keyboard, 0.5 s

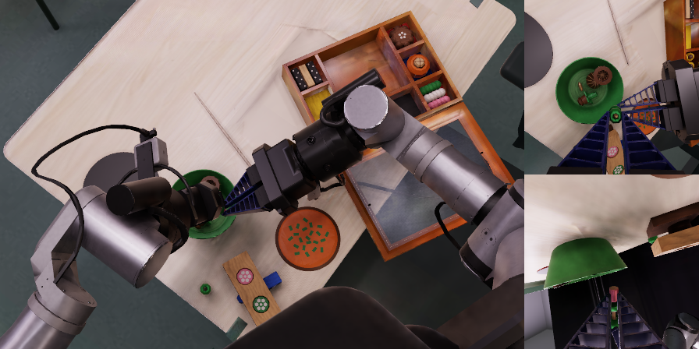R -56 1024 225, -78 49 -39, 32 -23 -92, 10. L -85 981 226, 29 88 38, 89 -40 23, 17. Camera 1105, 0 96 27, 100 0 0

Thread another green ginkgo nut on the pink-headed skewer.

R> x10 L> d1 x17
